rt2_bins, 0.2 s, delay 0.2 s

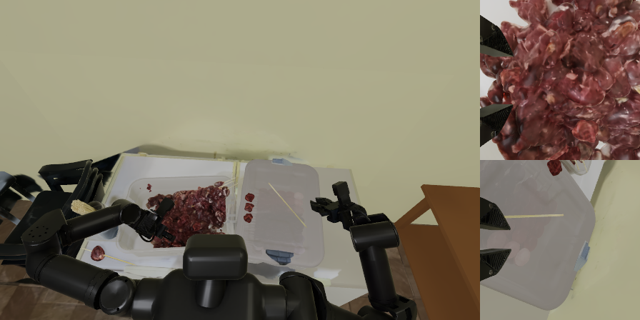R 434 -383 319, 64 35 -69, 48 -88 0, 24. L 331 280 101, 17 -8 -98, -43 -90 0, 61. Camera -111 -61 1265, 62 1 -78, 5 -100 3

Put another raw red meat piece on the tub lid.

0 128 128 128 128 128 128 193 128 127 114 128 128 130 111
